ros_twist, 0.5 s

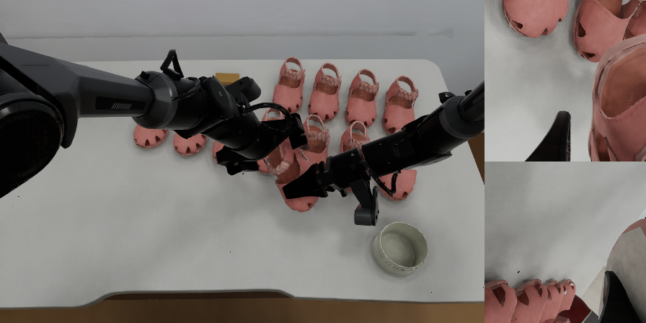R 288 -74 124, -8 85 -53, -53 41 75, 40. L 337 -45 165, 21 -52 -83, 7 -84 54, 91. Camera -8 24 712, 52 -1 -86, -3 -100 0

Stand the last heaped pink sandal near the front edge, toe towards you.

right_twist: {linear: {x: 0.000, y: 0.000, z: 0.000}, angular: {x: 0.00, y: 0.00, z: 0.00}}
right_gripper: {position: 0.000}
left_twist: {linear: {x: 0.001, y: -0.001, z: -0.002}, angular: {x: 0.01, y: -0.01, z: 0.00}}
left_gripper: {position: 0.018}
